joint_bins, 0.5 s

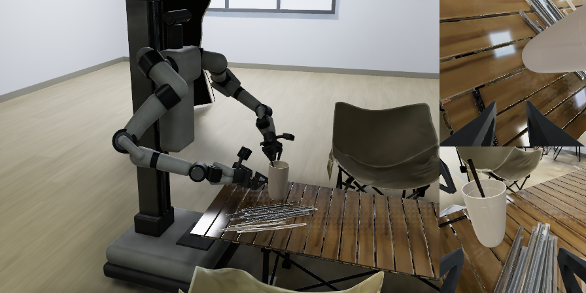R joints 35 43 2 -126 15 -3 -43, 411 -96 159, 53 81 -25, 84 -54 1, 89. L joints 14 69 -11 -122 73 37 -6, 403 196 106, 38 -56 -74, -27 -83 49, 30. Torso joints 400. Base. Camera 870 -1672 875, -34 88 -34, 93 36 0

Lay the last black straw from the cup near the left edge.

128 128 128 128 128 128 128 253 171 163 149 87 93 54 123 85 128 128 128 128
